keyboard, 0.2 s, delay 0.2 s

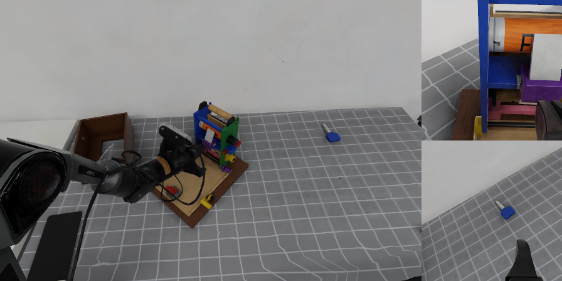R 362 282 265, 18 56 81, 88 29 -39, 40. L -45 496 403, 61 40 69, 75 0 -66, 0. Camera 597, -2 75 66, 100 3 0

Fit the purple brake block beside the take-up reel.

L> d2 w2
